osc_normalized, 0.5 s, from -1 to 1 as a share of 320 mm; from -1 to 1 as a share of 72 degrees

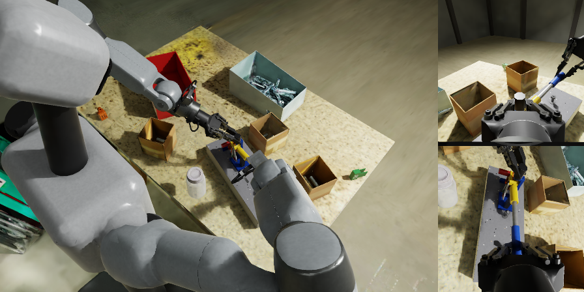R 449 -190 154, 42 33 -85, 91 -20 37, 19. L 496 -23 174, 44 -77 -45, -87 -50 0, 22. Camera -48 -480 1045, 43 44 -79, 71 -70 0

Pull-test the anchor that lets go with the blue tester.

[0.004, 0.021, 0.081, -0.123, 0.033, -0.003, 1.00, 0.000, 0.000, 0.000, 0.000, 0.000, 0.000, 1.00]
